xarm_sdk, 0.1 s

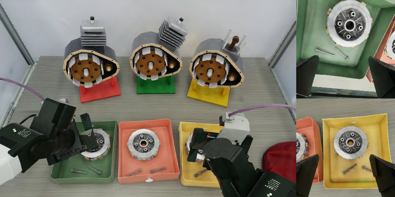R 257 -175 148, 86 -3 -51, -8 -99 -8, 93. L 262 207 113, 51 -2 -86, 31 -93 21, 93. Camera 4 0 709, 60 1 -80, 2 -100 0
right.set_servo_cartesian([257.1, -175.3, 147.8, -171.0, -59.0, -12.3])
right.set_gripper_position(847)
left.set_servo_cartesian([262.2, 206.8, 112.9, 166.4, -27.6, 25.0])
left.set_gripper_position(850)

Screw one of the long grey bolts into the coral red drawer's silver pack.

right.set_servo_cartesian([257.3, -171.9, 148.5, -175.6, -57.7, -5.9])
right.set_gripper_position(480)
left.set_servo_cartesian([268.3, 204.0, 116.2, 164.8, -25.5, 28.0])
left.set_gripper_position(490)
